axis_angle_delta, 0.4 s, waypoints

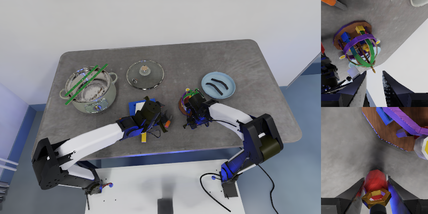R 265 -192 25, 16 6 -99, 38 -92 1, 27. L 275 -33 195, 65 -50 -58, 76 41 50, 20. Camera -118 -3 891, 50 -2 -87, -7 -100 -2

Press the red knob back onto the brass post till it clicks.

right position: 6.3 -0.3 14.3; rotation: 0.07 -0.12 -0.99 4.0; gripper: 0.0
left position: 0.0 0.0 0.0; gripper: 2.0
